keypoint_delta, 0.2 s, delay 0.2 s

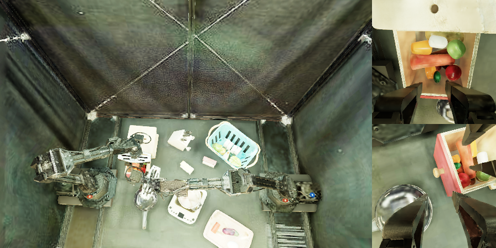R -204 1131 235, -56 78 26, 32 -8 94, 34. L -250 1146 310, -11 98 -15, 99 10 -8, 34. Camera 1259, 0 90 43, 100 0 0

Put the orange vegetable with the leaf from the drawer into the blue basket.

R500500500502500504499500496 L499525496499502503490498497
